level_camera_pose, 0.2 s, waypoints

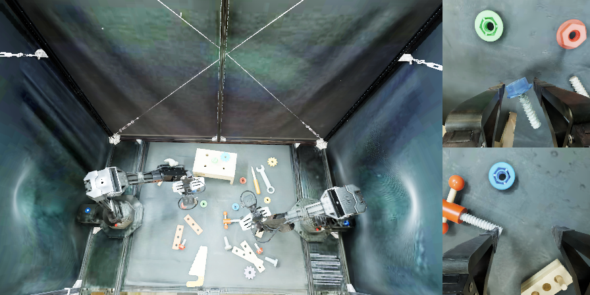R 163 1201 215, -22 91 34, 89 4 46, 59. L -105 1199 336, 17 98 -10, -97 15 -17, 32. Camera 1240, 2 90 44, 100 -3 0
R541800304478591534589504546059 L474800334517598490403515483032

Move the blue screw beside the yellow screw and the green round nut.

L474802334516598490402514484026
